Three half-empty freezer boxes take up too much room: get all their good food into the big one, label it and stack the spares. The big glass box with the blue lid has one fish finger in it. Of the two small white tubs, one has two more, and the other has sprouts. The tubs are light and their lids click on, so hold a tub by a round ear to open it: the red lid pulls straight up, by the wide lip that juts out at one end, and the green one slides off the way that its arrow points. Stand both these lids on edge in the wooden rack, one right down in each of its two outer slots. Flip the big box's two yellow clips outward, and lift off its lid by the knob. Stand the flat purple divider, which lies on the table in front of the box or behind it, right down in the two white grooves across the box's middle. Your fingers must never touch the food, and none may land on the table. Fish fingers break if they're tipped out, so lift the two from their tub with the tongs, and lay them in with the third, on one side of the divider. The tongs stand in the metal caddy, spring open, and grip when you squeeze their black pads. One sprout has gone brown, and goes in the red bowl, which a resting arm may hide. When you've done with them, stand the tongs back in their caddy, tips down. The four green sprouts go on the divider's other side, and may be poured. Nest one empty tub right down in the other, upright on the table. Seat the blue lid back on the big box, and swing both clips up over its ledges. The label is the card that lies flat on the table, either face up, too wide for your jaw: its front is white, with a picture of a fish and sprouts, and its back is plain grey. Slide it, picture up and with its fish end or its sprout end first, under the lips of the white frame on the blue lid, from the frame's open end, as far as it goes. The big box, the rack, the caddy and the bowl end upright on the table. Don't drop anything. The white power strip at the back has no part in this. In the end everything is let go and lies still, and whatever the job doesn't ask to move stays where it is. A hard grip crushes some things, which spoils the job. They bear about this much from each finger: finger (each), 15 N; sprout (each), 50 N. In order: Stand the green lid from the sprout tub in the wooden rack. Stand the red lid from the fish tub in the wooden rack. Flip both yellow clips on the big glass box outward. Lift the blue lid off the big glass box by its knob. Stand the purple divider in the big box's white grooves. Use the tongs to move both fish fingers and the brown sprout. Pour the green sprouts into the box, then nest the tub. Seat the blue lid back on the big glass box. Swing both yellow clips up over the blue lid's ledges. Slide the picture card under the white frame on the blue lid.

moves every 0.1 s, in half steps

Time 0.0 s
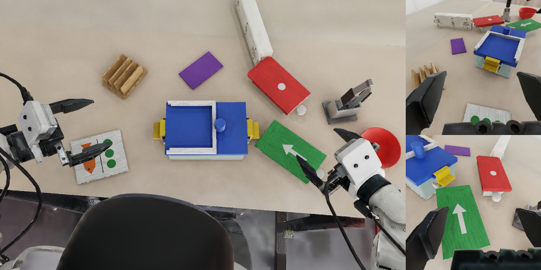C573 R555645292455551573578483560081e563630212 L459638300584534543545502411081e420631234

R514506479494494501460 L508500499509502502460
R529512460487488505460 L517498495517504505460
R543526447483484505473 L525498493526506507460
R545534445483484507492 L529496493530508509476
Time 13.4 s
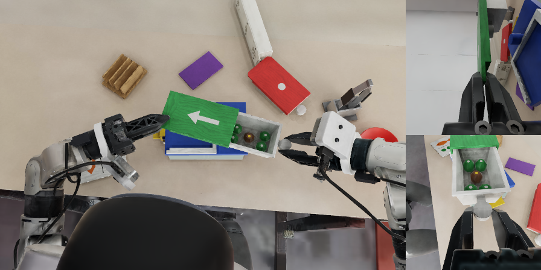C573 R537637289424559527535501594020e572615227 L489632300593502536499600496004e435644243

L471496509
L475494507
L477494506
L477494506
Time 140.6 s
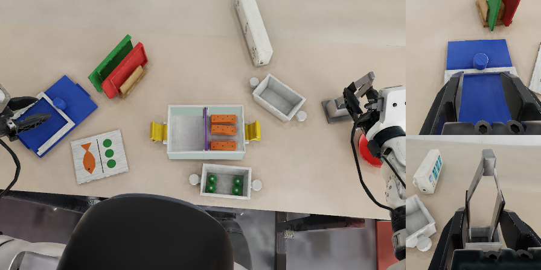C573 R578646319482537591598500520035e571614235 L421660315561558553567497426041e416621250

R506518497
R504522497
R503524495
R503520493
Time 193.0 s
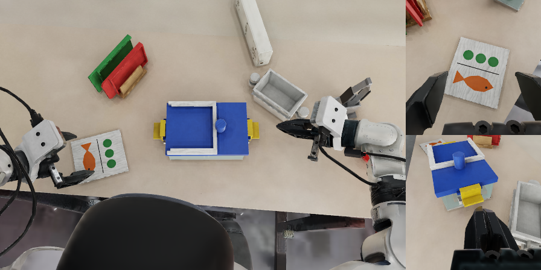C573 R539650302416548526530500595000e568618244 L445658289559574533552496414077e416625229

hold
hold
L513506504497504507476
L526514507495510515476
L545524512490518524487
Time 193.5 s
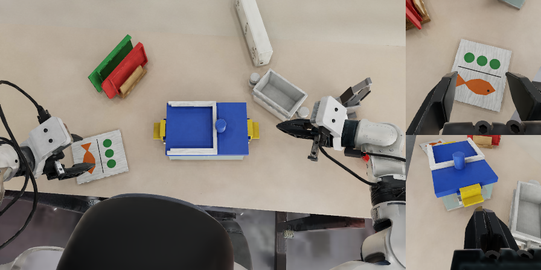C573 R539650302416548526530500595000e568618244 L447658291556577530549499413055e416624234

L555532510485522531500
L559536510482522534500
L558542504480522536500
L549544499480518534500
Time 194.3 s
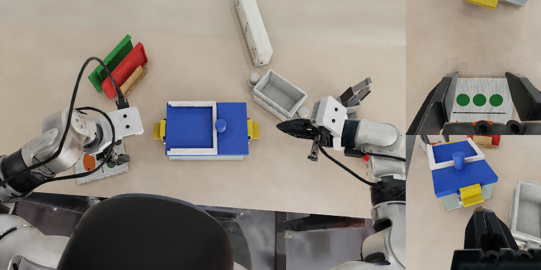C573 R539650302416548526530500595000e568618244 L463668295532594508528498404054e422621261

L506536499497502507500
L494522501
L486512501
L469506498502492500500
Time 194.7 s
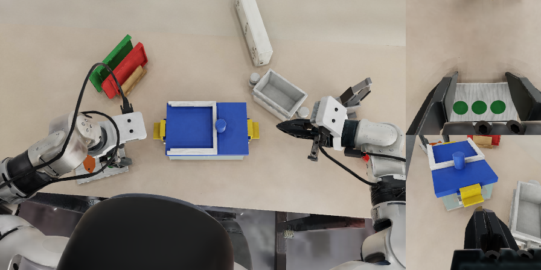C573 R539650302416548526530500595000e568618244 L463671295533594507525499403054e422622260

L457504498500482502500
L452504495498478502500
L450506491496476503500
L449506489498476502500
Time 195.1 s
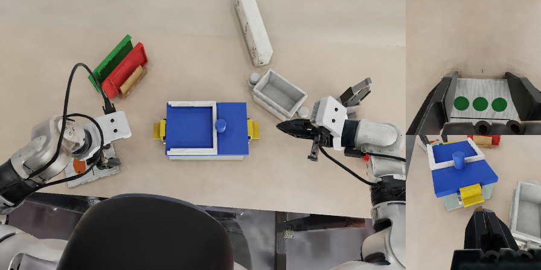C573 R539650302416548526530500595000e568618244 L456671294532594512535500406054e418621255

L449506487498476502500
L451504487498476502500
L451504487498476502500
L452504484498476500500
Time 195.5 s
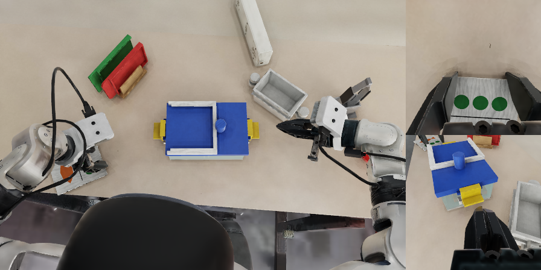C573 R539650302416548526530500595000e568618244 L448671293531594516546500411054e416621249

L452504482498476500500
L454504482498478500500
L460504483498480500500
L500500500500500500500
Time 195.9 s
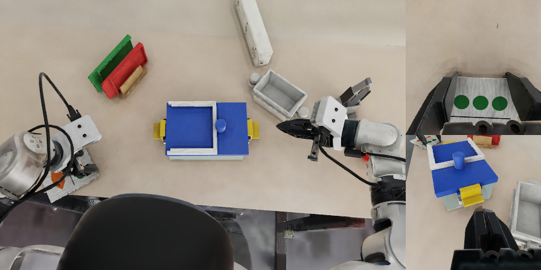C573 R539650302416548526530500595000e568618244 L443671291530594519553500415054e415620244

L500500500500500500500
L510504500
L499504494
L499504494
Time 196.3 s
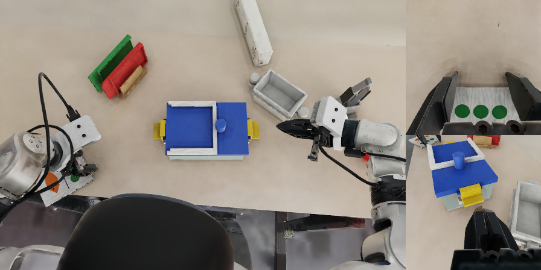C573 R539650302416548526530500595000e568618244 L443671291530594518553500415054e415620244

L499504496
L499504496
L499504496
L494504491
L488506488496500501500
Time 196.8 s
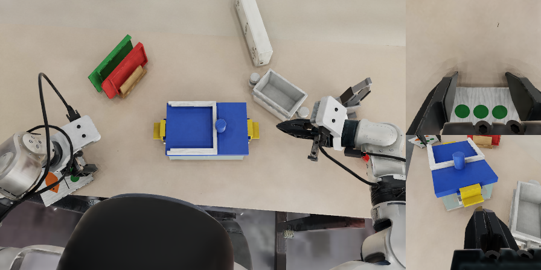C573 R539650302416548526530500595000e568618244 L443671291530594519552500415054e414620244

L481504487494498499500
L479504488494496499500
L478504490496490501500
L478502492498488500500
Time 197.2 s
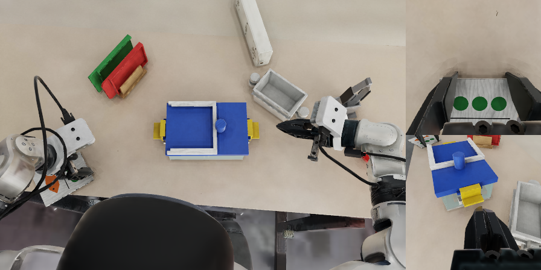C573 R539650302416548526530500595000e568618244 L441671289530594517553498415054e414619242

L479502494500484500500
L479502494500482500500
L485502497500488500500
L483502497500488502500
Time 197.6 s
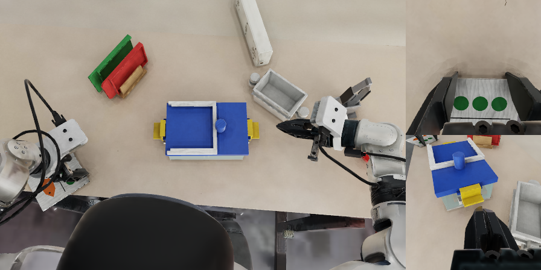C573 R539650302416548526530500595000e568618244 L438671288530594519559498419054e414619239

L483502495500486500500
L481502495500482500500
L479502494500482500500
L485504495500486500500
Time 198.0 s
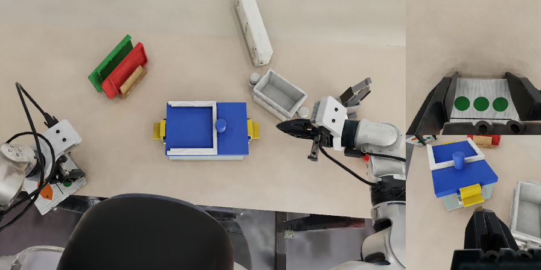C573 R539650302416548526530500595000e568618244 L436671288529593522565498424054e414620238

L489502496500492500500
L493502497
L496502499
L496504499
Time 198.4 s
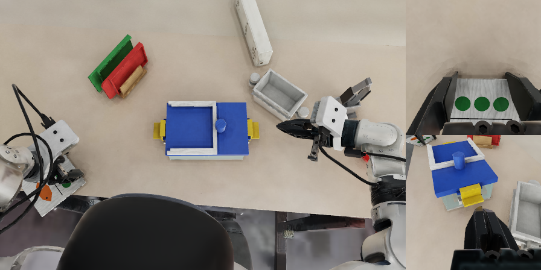C573 R539650302416548526530500595000e568618244 L435671287528593523567498425054e414620237

L495504497
L497504496
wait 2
L498502498
L498502498
L498502498
L498502498
L503494506
L510486510
L516468507504500497472
L520450507511506494472
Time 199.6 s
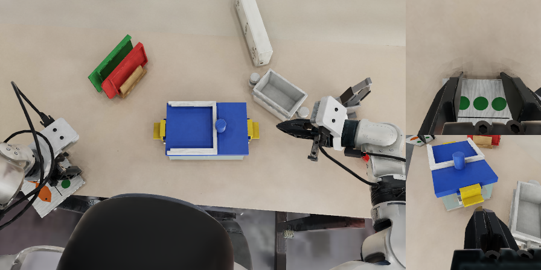C573 R539650302416548526530500595000e568618244 L435670287527594522569497428035e414620237

L520436500524510487483
L520432496535514481500
L514438489545520490500
L504442489551524501500
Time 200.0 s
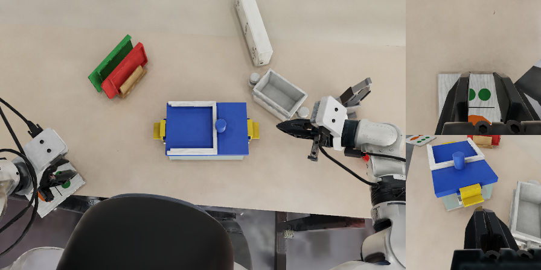C573 R539650302416548526530500595000e568618244 L437662283536587534566502425026e415620226

L491456483550524519500
L484468481546524528500
L483476477541524535500
L481480475541524537500
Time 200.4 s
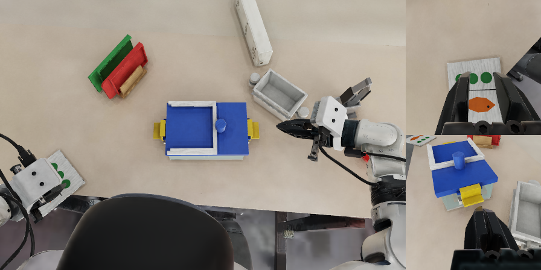C573 R539650302416548526530500595000e568618244 L433659278529583547558524422026e420618210

L483484473539524537500
L484486470537526538500
L484488470535526536500
L486492466533524535500
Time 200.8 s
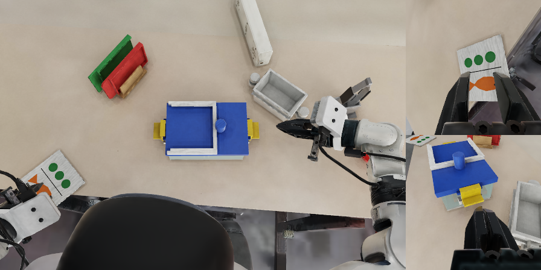C573 R539650302416548526530500595000e568618244 L427657272515576564540554426026e433614196

L487494464532524533500
L489494461532524533500
L488496459530524533500
L486496458530522533500
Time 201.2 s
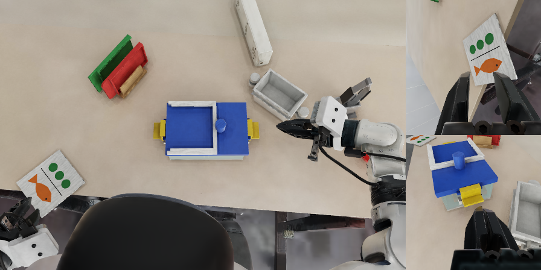C573 R539650302416548526530500595000e568618244 L423656266507564576519574436026e443614191

L486496456529520533500
L485498454529520533500
L483500454528520531500
L481504453528520529500
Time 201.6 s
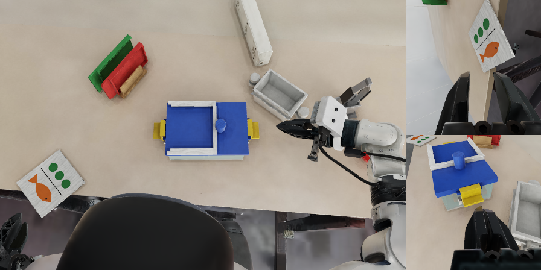C573 R539650302416548526530500595000e568618244 L419655260504549587496587451026e448618191

L484518466525516514500
L486530478520512500500
L490532488515510493500
L492526489511506494500
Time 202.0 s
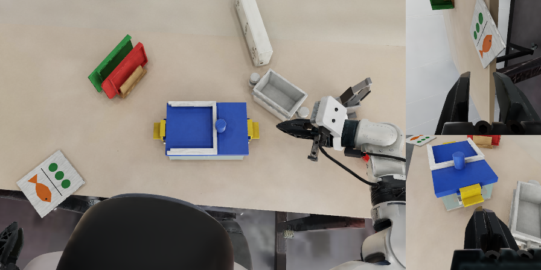C573 R539650302416548526530500595000e568618244 L416658257509537593490593464026e446624194

L497522494507504493500
L500518500504504491500
L500516502504504489500
L500514502504502489500
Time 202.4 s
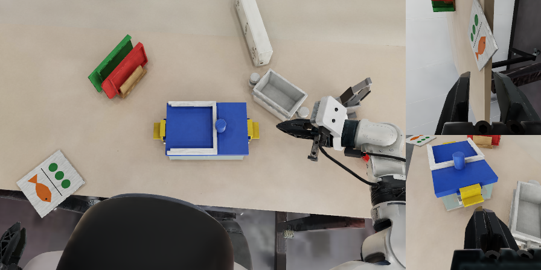C573 R539650302416548526530500595000e568618244 L416662257513533593494594468026e443626196

L500514502504502489500
L500512502504502491500
L500508502503502493500
hold
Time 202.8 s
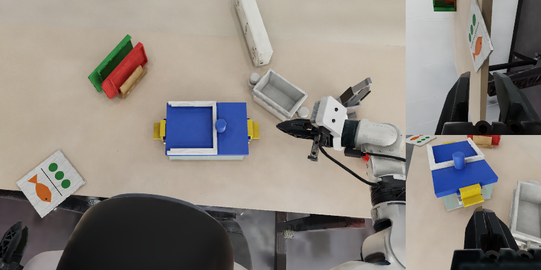C573 R539650302416548526530500595000e568618244 L416664258515530594497595470026e441627198

hold
L504496499
L504496499
L502496500
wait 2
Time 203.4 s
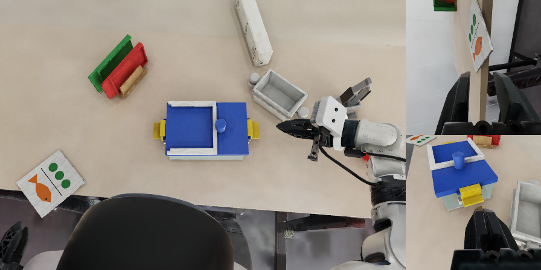C573 R539650302416548526530500595000e568618244 L416664258515530594497595470026e440627198

hold
hold
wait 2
L502506502506500499500
L505510505514500497500
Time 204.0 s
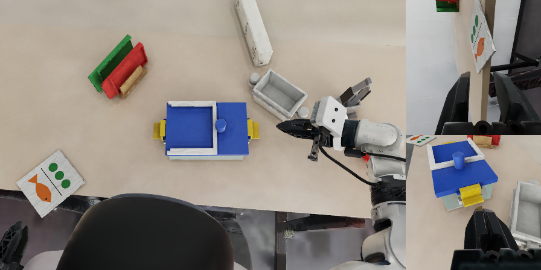C573 R539650302416548526530500595000e568618244 L416663258515527595498596473026e440628199

L506522509524500496500
L506528511530500495500
L508532513530500495500
L510530510526500495500e476522537
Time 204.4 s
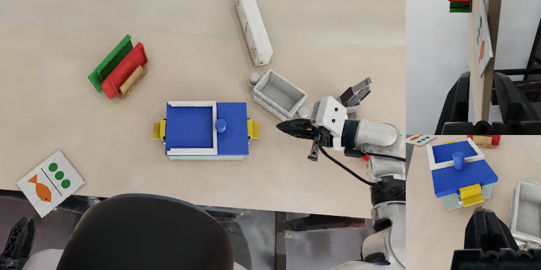C573 R539650302416548526530500595000e568618244 L417666261516509598501600491026e438632204

L510522521516500497500e480512526
L509514529508498499500
L509508527
L507504525
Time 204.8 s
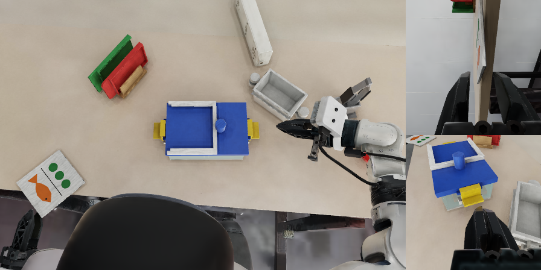C573 R539650302416548526530500595000e568618244 L418668265515504599502600496026e436634206

L506504523e491498506
L506502523e491498504
L508502519
L507502517
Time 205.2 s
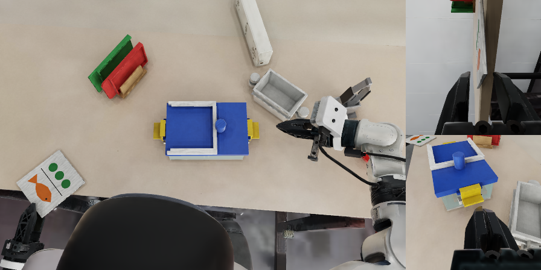C573 R539650302416548526530500595000e568618244 L419668268515504599502600496026e435634207

L506502519
L506504519
L505502517
L504500511
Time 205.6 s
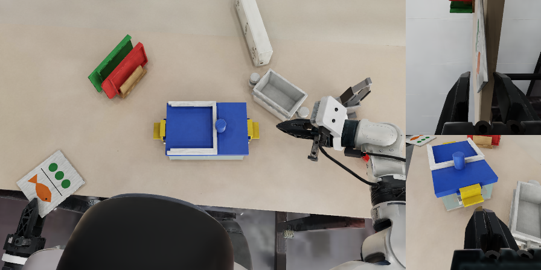C573 R539650302416548526530500595000e568618244 L419669271515504599502600496026e435634207

L503500508
L503500506502500500474
L503502504502500500474
L503502504502500500487
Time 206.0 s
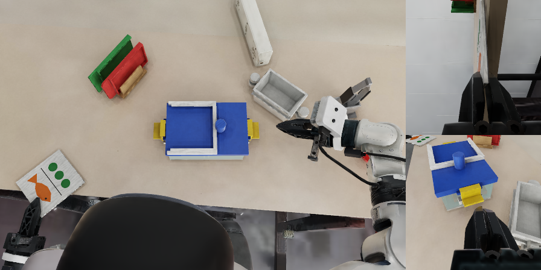C573 R539650302416548526530500595000e568618244 L419668271515503599502600497004e435634208

L503504504
L502504502
L502504502
hold
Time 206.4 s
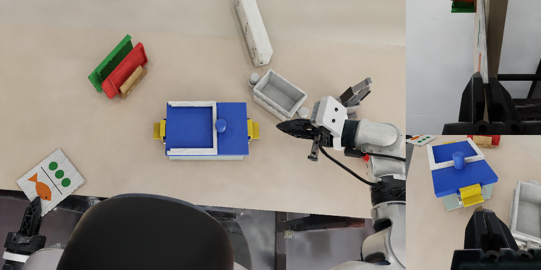C573 R539650302416548526530500595000e568617244 L419668271515503599502600497004e435634208

hold
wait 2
R494484499500494500500 L501484496
R486468499500488502500 L501468494
R479458498500482502500 L518452497500510500497
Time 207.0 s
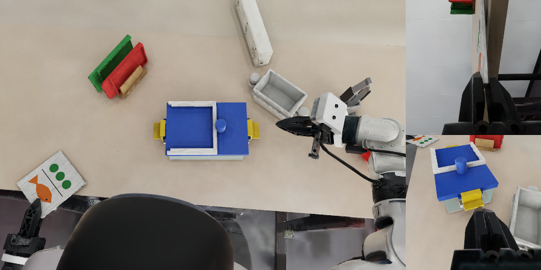C573 R537647302415548523526499597000e568616245 L420667270516506599501600494004e436633205

R477458498499482504500 L532440506504516499497
R486472499499488504500 L552434515506526501497
R491488498499494504500 L562434519506530501497
R496498499 L562440519506528499497
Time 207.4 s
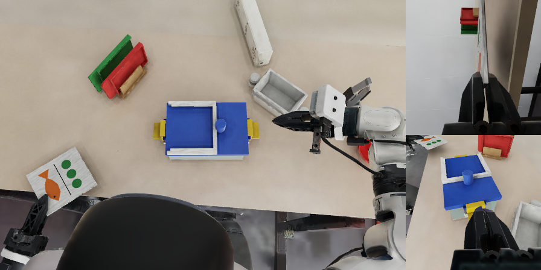C573 R535643302413547517519500598000e567615246 L429659272530506595500600494004e436628201

L562446527506528499497
L563450535506528499497
L564452539504530499497
L564460549504528499497
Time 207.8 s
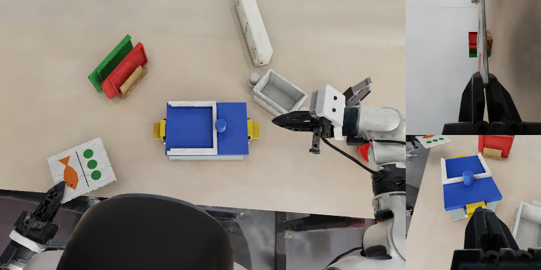C573 R535643302413546517519500598000e567615247 L439652277545507589498600494004e435628202

L562468560506526499497
L561472564506524497497
L540480541504516497497
L538480542504516497497
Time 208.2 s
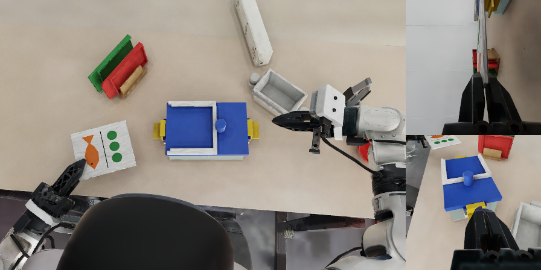C573 R535643302413546517519500598000e567615247 L448650287556507583497600494004e432632208

Re502488502 L542482549504516497497
Re502488502 L547478554504520497497
R502504498 L531484537502512498497
R502506498 L525488528502510498497
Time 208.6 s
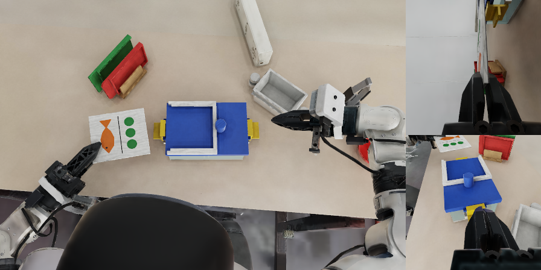C573 R534642302412545517519500598000e567614247 L455649294564507577496600494004e429635215

L525490526504508497497
L527490526504510497497
L524490522504508497497
L521492514504504497497
